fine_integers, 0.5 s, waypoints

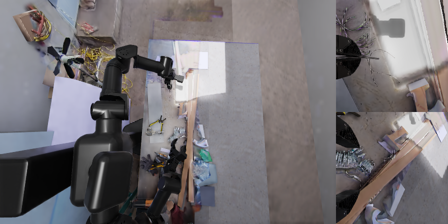R 356 10 170, 39 57 -72, 72 -68 -13, 79. L 285 515 99, 9 -19 -98, -34 -93 15, 3. Camera 256 153 1107, 0 13 -99, 100 -3 0
35629,957,16961,-24031,-9706,-8683,7918,28534,51521,9923,29202,-5055,1809,347

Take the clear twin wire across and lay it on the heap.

35629,957,16961,-24039,-9710,-8676,8007,25851,60573,7196,29408,-6269,541,0
